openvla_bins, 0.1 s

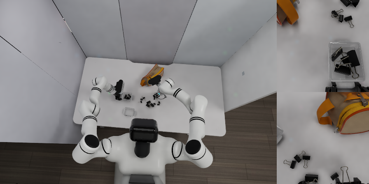R 150 28 1270, -6 22 97, 86 -48 16, 32. L -140 35 1317, 34 32 89, -12 95 -29, 39. Camera 1276, 0 -32 -95

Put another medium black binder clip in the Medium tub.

131 129 130 128 129 128 0 128 128 128 128 128 128 0
